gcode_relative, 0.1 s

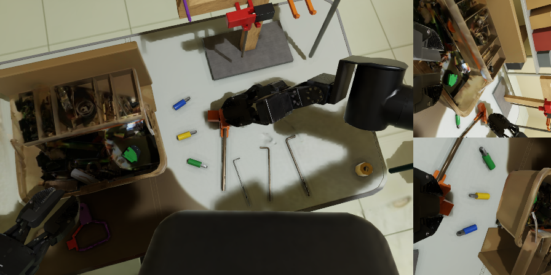R 379 -84 31, 18 69 -70, 93 12 35, 0. L 245 295 148, 67 -53 -52, -62 -78 0, 18. Camera 156 24 780, 23 -5 -97, -23 -97 0

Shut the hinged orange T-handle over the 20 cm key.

T1 G91 G1 X-1.9 Y0.5 Z-0.6
T2 G91 G1 X0.0 Y0.0 Z0.0 A0.0 B0.0 C0.0 S18.0
